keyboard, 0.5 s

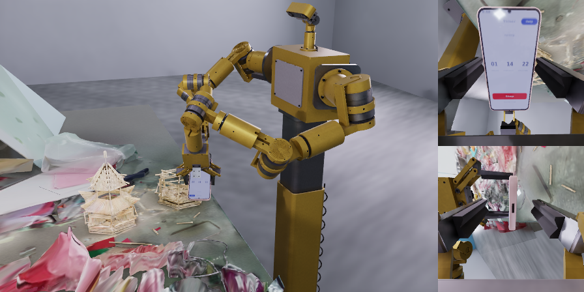R -63 648 1610, -4 61 -79, 3 79 61, 68. L -67 702 1548, 3 79 61, -100 1 4, 79. Camera 869, 0 34 94, 100 0 0

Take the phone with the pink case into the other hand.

R> a1 f3 w1 x45 L> x11
